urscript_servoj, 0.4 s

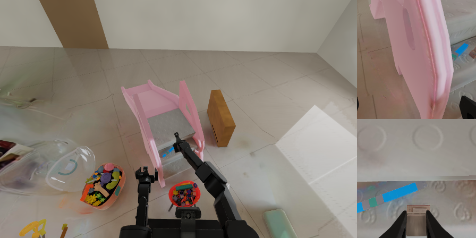R joints -57 -3 54 -44 -42 -11 50, 661 38 437, 57 27 -78, 43 -90 0, 19. L joints -1 -6 3 112 4 1 -42, 449 238 467, 93 2 -36, 1 -100 -3, 99. Camera -53 45 1550, 67 -1 -75, 0 -100 1
servoj([-0.9979, -0.0541, 0.9382, -0.7757, -0.7244, -0.1842, 0.8683]) # right
rq_move(206) # right
servoj([-0.0211, -0.1013, 0.0453, 1.9595, 0.0739, 0.0125, -0.7401]) # left
rq_move(2) # left

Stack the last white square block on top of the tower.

servoj([-1.0114, -0.0904, 0.9376, -0.6467, -0.7324, -0.1415, 0.8183]) # right
rq_move(238) # right
